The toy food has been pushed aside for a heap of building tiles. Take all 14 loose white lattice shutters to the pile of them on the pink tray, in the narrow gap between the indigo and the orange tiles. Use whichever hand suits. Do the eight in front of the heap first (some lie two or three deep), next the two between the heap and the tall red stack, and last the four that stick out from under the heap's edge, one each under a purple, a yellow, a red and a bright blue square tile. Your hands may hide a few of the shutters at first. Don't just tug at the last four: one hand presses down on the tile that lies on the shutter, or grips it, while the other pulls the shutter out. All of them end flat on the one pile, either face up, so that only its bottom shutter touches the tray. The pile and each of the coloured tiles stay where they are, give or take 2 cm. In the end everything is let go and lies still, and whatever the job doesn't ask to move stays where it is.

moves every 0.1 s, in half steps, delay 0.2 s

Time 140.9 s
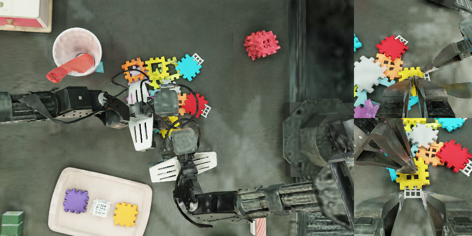C582 R523712246484579559403497477027 L522708255571569486491528596000

R506506501 L498508500
R508506499 L500508500
R508506501 L500508502
R508506501 L498510500
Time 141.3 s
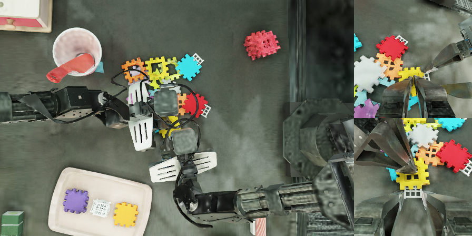C582 R523712246484579559403497477027 L522708255572568486491528596000

R508506501 L498508500
R506506501 L500506500
R508506499 L498508500
R508506501 L498508500
R506506501 L498508500
R506506499 L498508500
R508508501 L498508500
R508506501 L498508500
R508506499 L498508500
R508504499 L498510500
R508500499 L498510500
R509500493 L498510500
R510498487 L500510500
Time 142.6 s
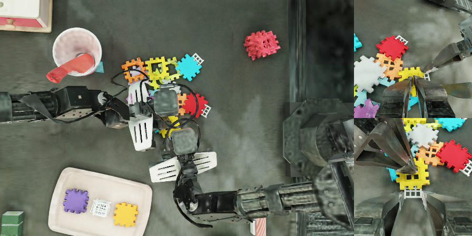C582 R523712246484579559403497477027 L522708255572568486491528596000

R513498480 L498510500
R512498473 L498508502
R509498469 L498508500
R507498465 L500510500
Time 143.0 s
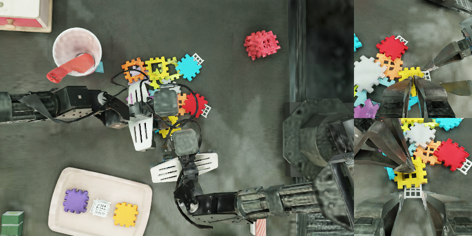C582 R524712245485579559402498478027 L522708255572568486491528595000

R505494466 L500510500
R503492468 L498510500
R502482472 L506494503
R499472478 L516476502
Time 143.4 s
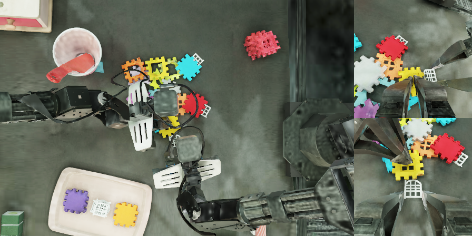C582 R526712241486579559402499479027 L522708255572568486491528595000

R497458481 L514454502
R490444482497496506500 L514430504503504496500
R490454484497496506500 L518434503503504492500
R488468488499498506500 L522442503504504488500
